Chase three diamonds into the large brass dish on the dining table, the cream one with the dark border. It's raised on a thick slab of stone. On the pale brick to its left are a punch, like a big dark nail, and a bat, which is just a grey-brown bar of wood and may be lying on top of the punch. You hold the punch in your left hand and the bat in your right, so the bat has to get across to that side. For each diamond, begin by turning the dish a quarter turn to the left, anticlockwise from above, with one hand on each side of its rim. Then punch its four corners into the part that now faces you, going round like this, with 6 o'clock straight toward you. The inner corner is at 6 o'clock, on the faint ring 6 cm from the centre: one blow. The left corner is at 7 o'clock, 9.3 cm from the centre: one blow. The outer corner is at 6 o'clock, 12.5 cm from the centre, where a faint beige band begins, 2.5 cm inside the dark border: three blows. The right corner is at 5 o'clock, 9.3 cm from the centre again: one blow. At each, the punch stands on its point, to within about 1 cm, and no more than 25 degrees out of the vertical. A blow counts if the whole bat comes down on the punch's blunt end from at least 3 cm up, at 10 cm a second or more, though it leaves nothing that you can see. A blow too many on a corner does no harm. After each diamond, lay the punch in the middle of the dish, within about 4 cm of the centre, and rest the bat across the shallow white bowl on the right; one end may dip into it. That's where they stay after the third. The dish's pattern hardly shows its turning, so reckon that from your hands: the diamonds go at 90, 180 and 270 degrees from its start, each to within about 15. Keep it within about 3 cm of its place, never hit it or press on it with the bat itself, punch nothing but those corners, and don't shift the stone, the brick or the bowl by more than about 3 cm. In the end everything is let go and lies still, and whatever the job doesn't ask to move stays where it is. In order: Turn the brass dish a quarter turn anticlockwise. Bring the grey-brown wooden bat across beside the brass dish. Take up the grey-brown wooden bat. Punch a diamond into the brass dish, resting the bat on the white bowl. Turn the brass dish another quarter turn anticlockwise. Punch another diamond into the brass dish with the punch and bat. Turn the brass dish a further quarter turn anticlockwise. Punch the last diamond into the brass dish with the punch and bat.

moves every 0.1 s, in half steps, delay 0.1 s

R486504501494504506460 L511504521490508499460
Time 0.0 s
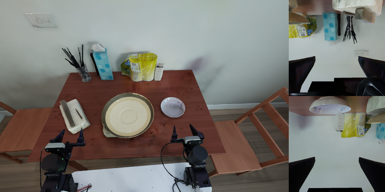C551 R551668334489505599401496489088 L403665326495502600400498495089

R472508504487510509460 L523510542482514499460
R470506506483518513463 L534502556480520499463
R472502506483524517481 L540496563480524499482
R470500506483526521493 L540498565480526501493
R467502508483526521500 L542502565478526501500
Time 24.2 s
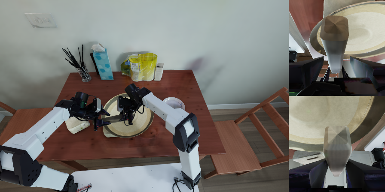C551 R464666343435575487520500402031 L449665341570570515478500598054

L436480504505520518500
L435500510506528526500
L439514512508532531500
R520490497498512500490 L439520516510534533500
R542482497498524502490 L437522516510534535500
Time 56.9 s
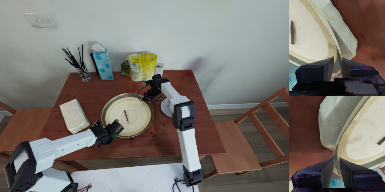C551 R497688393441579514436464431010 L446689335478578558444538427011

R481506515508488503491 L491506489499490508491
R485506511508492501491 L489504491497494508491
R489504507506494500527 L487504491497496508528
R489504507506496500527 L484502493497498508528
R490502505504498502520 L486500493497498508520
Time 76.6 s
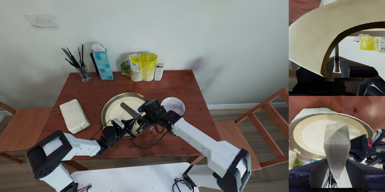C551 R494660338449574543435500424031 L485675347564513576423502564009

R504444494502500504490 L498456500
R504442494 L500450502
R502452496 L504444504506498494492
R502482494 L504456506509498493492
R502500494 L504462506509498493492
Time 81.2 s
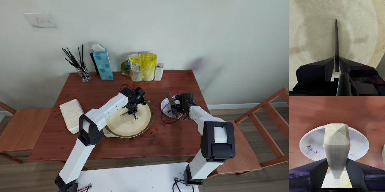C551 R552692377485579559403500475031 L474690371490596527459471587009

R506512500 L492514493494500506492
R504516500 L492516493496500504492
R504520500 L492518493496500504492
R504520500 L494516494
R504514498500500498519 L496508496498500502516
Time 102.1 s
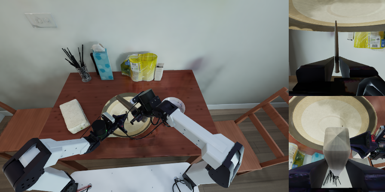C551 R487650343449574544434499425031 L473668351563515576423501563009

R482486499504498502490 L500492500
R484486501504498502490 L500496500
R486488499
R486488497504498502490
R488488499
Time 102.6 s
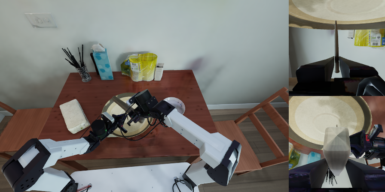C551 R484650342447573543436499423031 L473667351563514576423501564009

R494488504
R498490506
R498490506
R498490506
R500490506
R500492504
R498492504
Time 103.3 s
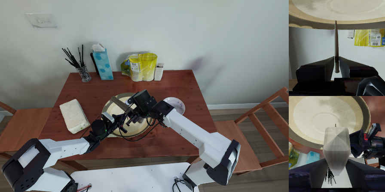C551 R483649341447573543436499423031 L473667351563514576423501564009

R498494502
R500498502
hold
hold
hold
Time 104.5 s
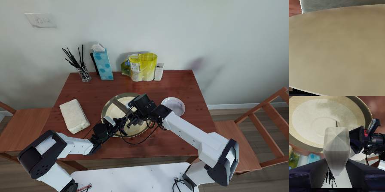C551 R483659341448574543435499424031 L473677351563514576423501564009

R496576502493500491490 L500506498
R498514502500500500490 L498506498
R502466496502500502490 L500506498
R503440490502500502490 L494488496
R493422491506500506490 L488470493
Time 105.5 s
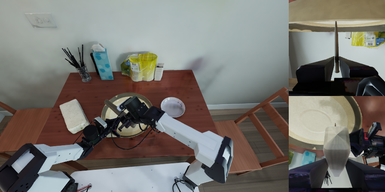C551 R473652336446572544436499423031 L464670346563513577423501563009

R490502493 L488528493
R498502498 L498530498
R500532500496500496490 L502518500
R500562500494500494490 L500506498
R500580500493500491490 L500506498
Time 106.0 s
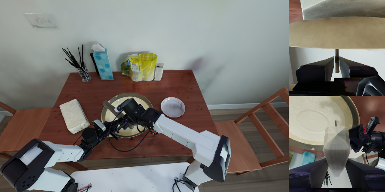C551 R471657335448574543436499423031 L462675345563512576423501564009

R498578502493500491490 L500506498
R496514502498500500490 L500508498
R502464498502500502490 L500506498
R515438491502500502490 L507488492
R517422489506500506490 L511470489
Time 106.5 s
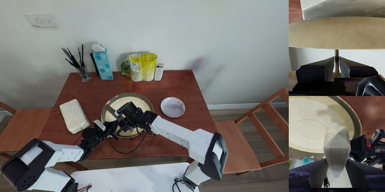C551 R471660336449575543435499424031 L462675344563513576423501564009

R536454470 L530468476
R553486455 L546476465
R559502450 L553484461496496500492
R547504463 L540492473498494498492
R536504472 L527504484500494498492
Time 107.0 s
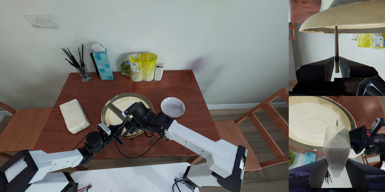C551 R481650328446572544436499423031 L472671336565515574425500566009

R519508485 L512518495500494496492
R509506493 L504524502502496494492
R502534498496500494490 L500512504502496494492
R502564498495500492490 L498504502
R500580500493500491490 L498506500
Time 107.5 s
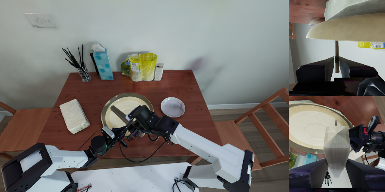C551 R484654325448574543436499423031 L475674335564513576423501564009

R496576502493500491490 L498506500
R496512502500500500490 L498506500
R502462498502500504490 L498504500
R508438495502500504490 L500506500
R504424496506500506490 L500506500
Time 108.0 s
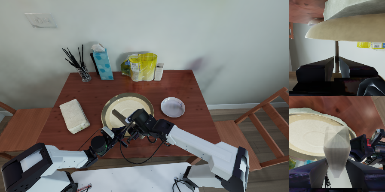C551 R484659326449575542436499424031 L475674335563513577422501563009

R504488496500500500490 L500506498
R502550496495500492490 L498504500
R500582496491500487490 L500504500
R498580500493500491490
R498512502500500500490
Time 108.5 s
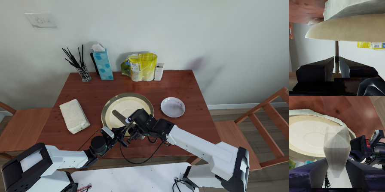C551 R484662325450576541436499423031 L475674335563513577422502563009

R502460498502500504490
R508438495502500504490
R504426498506500506490
R504488498500500500490
R502550496495500492490
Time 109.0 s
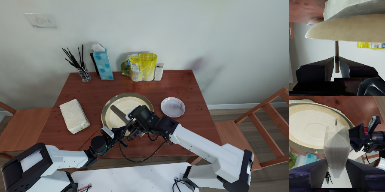C551 R484652326446572544436499424031 L475674335562513577422502563009

R502582496491500487490
R498578498493500491490
R496512502500500500490
R500460500504500504490
R512436501504500504490 L504484504
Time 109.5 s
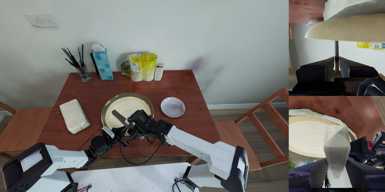C551 R484662326449575542435499424031 L475674335563513577422502563009

R515426509506500506490 L509468511
R532460528 L526468532
R547494545 L541470553504500496492
R551510549498498496490 L544468561506498494492
R536510536 L535472548509498493492
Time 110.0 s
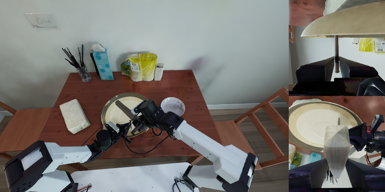C551 R490651333447572546433499426031 L480673341563519575423501564009

R523510522498494498490 L528476538509498493492
R509506509498494498490 L515484523509498493492
R502504500 L507486514511498493492
R498502496 L501494510511496493492
R498502496 L499506508509496493492
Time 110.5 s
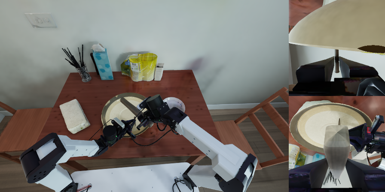C551 R495652338448572545434500425031 L485675346564518575424501564009

R498530496496496498490 L498504506504496494492
R496560496492496493490 L496500504
R496578498493498491490 L496502502
R496576500494498494490 L496502502
R498512502500498500490 L496502502
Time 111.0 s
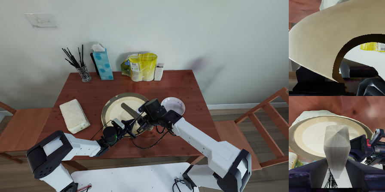C551 R494664338450576542435499424031 L485675347563514576423501564009

R500464498504500502490
R504466494
R502452498504500504490 L498478502
R504442496504500504490 L498456502
R502440496 L500450502
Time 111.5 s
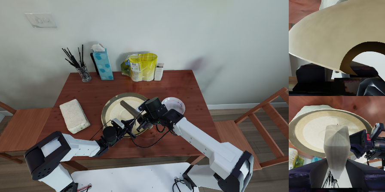C551 R494656338448574544435500424031 L485675346563516576423501563009

R502452496 L502444504506500494492
R502480496 L504456504506500494492
R502498496 L504464506506500494492
R502506496 L504468506509500493492
R500502496 L506468506509500493492
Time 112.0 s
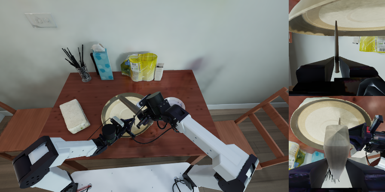C551 R495648338447572545435500424031 L484672346562520576423501563009

R500502498 L506466506509500491492
L506468506509500493492
L504472504509500493492
L502482504504500496492
L500492502
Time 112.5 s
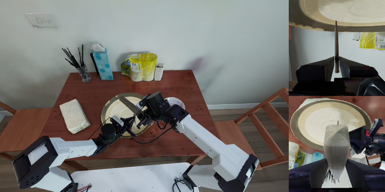C551 R495648338448573545435500424031 L485668347563515576423501563009

hold
hold
hold
R522500497 L498504506495502510492
R547500493 L495506510491502519492
R564506498500502498490 L493508514484504527492
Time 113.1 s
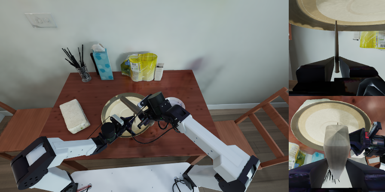C551 R497648338447572545434499425031 L485667348563518576423500564009

R568514504498502498490 L491514513480506531492
R563522518498508496490 L489520513480506533492
R558524526498510496490 L489522511480506535492
R552528535498512498490 L489522509480506535492
R547530543498514498490 L489522511480506535492
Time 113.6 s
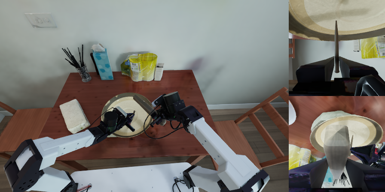C551 R513651341452574548428499430031 L483668352559542570427491567009

R541530547500516498490 L489524511478506535492
R543528547500516498490 L487524511480506533492
R545528547500518498490 L487526509480506533492
R545530549500518498490 L487526509480506533492
R545532547498518496490 L487524509480506535492
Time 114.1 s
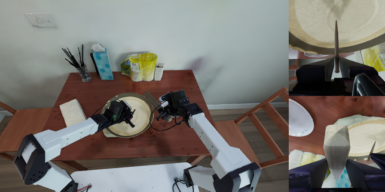C551 R525660353462576552418498443031 L481672356547567558434483573009

R547534547498518496490 L485526511480506535492
R547536545500516496490 L483528511480506535492
R547538545500516496490 L481530511480504535492
R545540541500516496490 L481532509480504535492
R545542541500516496490 L481534509480504535492
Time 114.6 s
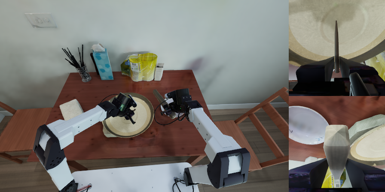C551 R534668363471578555411499454031 L479676359531583546441479578009

R546544537500516496490 L481536509480506535492
R546546537500514496490 L481536509480506535492
R544550533500514498490 L481538509480504535492
R542552531500512498490 L480538507478504535492
R540552529500512498490 L480536505478504535492
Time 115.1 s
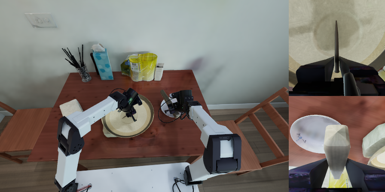C551 R545680371478580556406499465031 L477683363511594532451478584009

R536546526500510496490 L480534503480504533492
R527532520500508496490 L480526499484504525492
R521528513502506498490 L482524495489504519492
R517528511 L488520497491502515492
R515526509500504498490 L490520499491502513492
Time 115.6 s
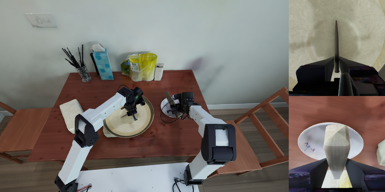C551 R551690375484580557404501472031 L475689366495598521457478588009

R511520509 L490518495491502511492
R510518507 L490516495493500512492
R508512503 L492512495495500508492
R506512500500502498490 L492512493496500506492
R504514502 L494514494
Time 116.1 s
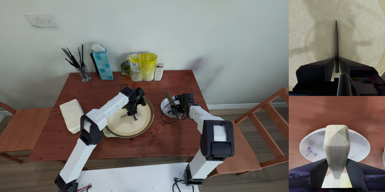C551 R553693377484580557404501473031 L474691367491598519459479589009

R504518500 L494518494
R504518500 L496518496
R504512500500500500519 L498508496500500504516
R504506500500500500519 L496504496500500504516
R504506498498500500515 L496504496498500504512
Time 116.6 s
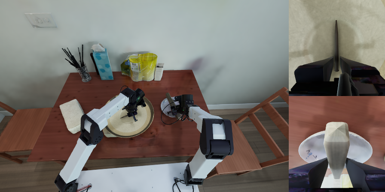C551 R553695377485580558404501473040 L474693366489598518459479589018

R503510492 L496504496
R503510492 L496504494
R503512490 L494508494
R503510492 L496506496
R500508494 L498504498
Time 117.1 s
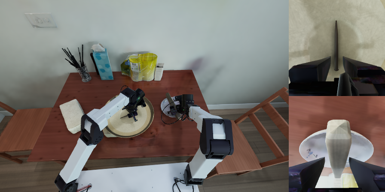C551 R553695377485580558404501474048 L474694366488598517460479589024

R500506496
hold
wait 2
R500486494 L500480498
R501470490 L498460498500498498500
R501456488 L493446489503494490500
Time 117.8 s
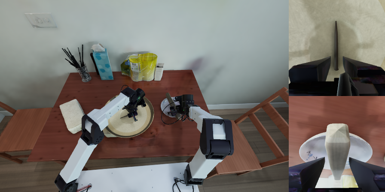C551 R553695376485581557404500473048 L474691366489598518460479589024

R503450488 L487444483505490484500
R503450486 L487440485510486475500
R503450486 L489444485512482467500
R501450484 L491448485512482465500
R501448484 L493448488514482463500
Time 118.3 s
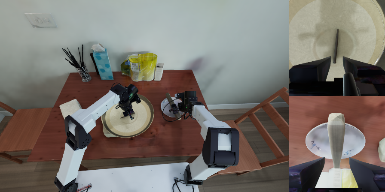C551 R554683373485581557404500473048 L470679361500598522449481584024

R501448484 L493446488514482463500
R501450484 L493446486514482465500
R503456486 L495450488512484467500
R503460488 L495456490510484471500
R501476492 L498472496507490480500
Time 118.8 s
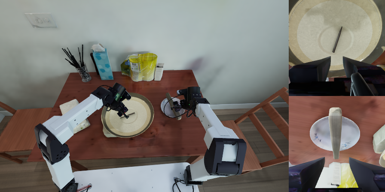C551 R554672370485581557404501474048 L466667356520592533434488574024

R500490496 L502486500505496490500
R500496500 L504496502
R500496502 L504494502
R500496502 L504494502
R500494502 L504494502
R500496502 L502494502
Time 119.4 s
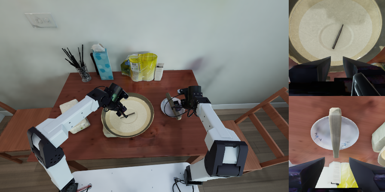C551 R554670369485581557404500474048 L466665356524590535431490572024

hold
hold
hold
hold
hold
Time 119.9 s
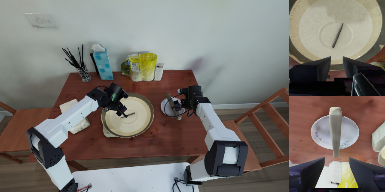C551 R554670369485581557404501474048 L467665356525590536431491572024

hold
hold
hold
hold
hold
